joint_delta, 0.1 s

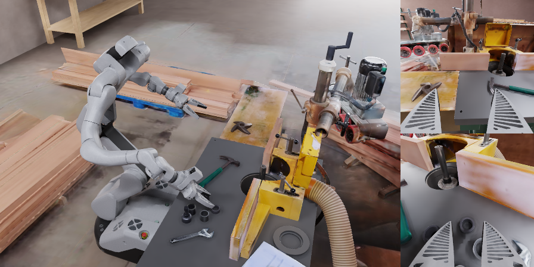R joints -50 -47 4 -106 19 -55 42, 578 -315 82, 57 37 -73, 54 -84 0, 66. L joints 129 -3 -8 -162 -5 17 -7, 331 250 198, 92 -2 -39, -2 -100 1, 119. Camera 955 -1459 1288, -29 77 -56, 94 35 0

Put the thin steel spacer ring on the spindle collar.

R510507485512493507496501
